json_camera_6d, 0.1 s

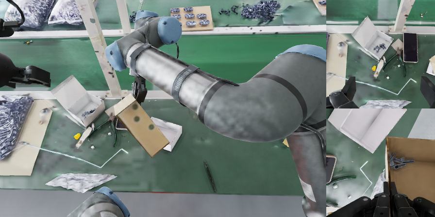R -93 1 824, -13 97 22, 31 26 -91, 4. L -337 -63 602, 7 13 99, 100 -2 -7, 88. Camera 851, -5 -56 -83
{"right": {"position": [-0.093, 0.001, 0.824], "rotation": [0.941, 0.048, 0.335, 0.313, 0.255, -0.915], "gripper": 0.004}, "left": {"position": [-0.337, -0.063, 0.602], "rotation": [-0.012, -0.991, 0.135, 0.997, -0.022, -0.071], "gripper": 0.088}}

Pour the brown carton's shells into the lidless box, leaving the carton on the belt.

{"right": {"position": [-0.073, 0.003, 0.820], "rotation": [0.838, 0.135, 0.529, 0.485, 0.259, -0.835], "gripper": 0.000}, "left": {"position": [-0.337, -0.063, 0.602], "rotation": [-0.012, -0.991, 0.135, 0.997, -0.022, -0.071], "gripper": 0.088}}
